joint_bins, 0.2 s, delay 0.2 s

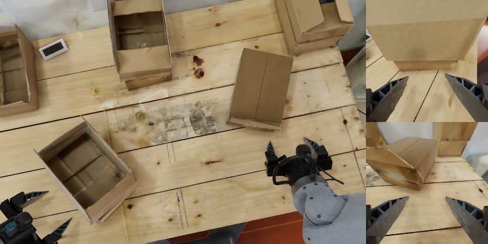R joints -64 -31 -12 -99 74 -32 -49, 301 -263 30, 75 -8 -65, -9 -100 1, 78. L joints 116 -31 -71 -81 -25 -17 -36, 257 284 45, 41 -63 -65, -84 -54 -1, 78. Camera 147 19 1071, 23 -5 -97, -20 -98 0

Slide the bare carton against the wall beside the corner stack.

127 112 132 132 127 126 106 255 128 128 128 128 128 128 128 255
